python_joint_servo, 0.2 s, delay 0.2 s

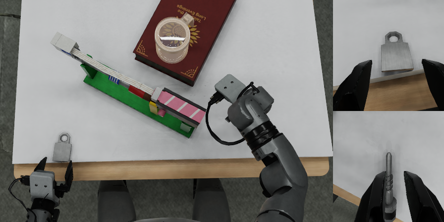R joints -41 -31 37 20 -9 77 55, 276 -198 46, 3 3 -100, 64 -77 -1, 20. L joints -14 63 -110 23 -68 -68 29, 179 252 29, 87 -13 -48, -18 -98 -5, 57. Camera 125 -11 952, 18 -1 -98, -4 -100 0
right.servo_j([-0.712, -0.540, 0.649, 0.353, -0.163, 1.348, 0.953])
right.gripper.move(0.020)
left.servo_j([-0.246, 1.095, -1.925, 0.400, -1.182, -1.195, 0.499])
left.gripper.move(0.057)

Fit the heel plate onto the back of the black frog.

right.gripper.move(0.021)
left.servo_j([-0.281, 1.043, -1.901, 0.435, -1.278, -1.135, 0.446])
